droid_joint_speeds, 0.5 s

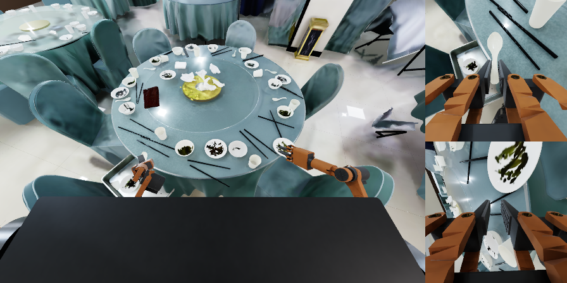R joints 93 -55 -90 -99 46 54 78, 464 -403 103, 70 22 -68, -67 -16 -73, 19. L joints -71 -98 127 -120 51 89 -50, 394 364 74, 50 34 -80, 49 -87 -7, 12. Torso joints 27. Base. Camera 58 -1 823, 54 -1 -84, 0 -100 1

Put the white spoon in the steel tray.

[-0.40, 0.26, -0.04, 0.32, 0.78, -0.89, -0.71, 0.72, 0.05, -0.08, -0.18, 0.12, 0.04, 0.10, -0.62, 1.00, 0.000, 0.000, 0.000, 0.000]
